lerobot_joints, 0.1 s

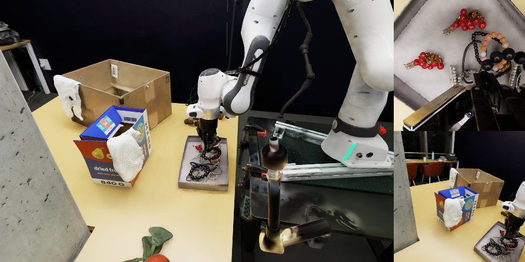R joints -15 36 11 -129 -22 163 -36, 513 3 66, -1 1 -100, -78 63 2, 14. Camera 404 752 683, 17 -80 -57, -98 -21 0
{"j1.pos": -14.6, "j2.pos": 36.2, "j3.pos": 11.3, "j4.pos": -129.1, "j5.pos": -21.6, "j6.pos": 163.1, "j7.pos": -35.7, "grip.pos": 16}

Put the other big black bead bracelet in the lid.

{"j1.pos": -12.3, "j2.pos": 37.9, "j3.pos": 9.4, "j4.pos": -127.9, "j5.pos": -22.3, "j6.pos": 164.1, "j7.pos": -34.2, "grip.pos": 0}
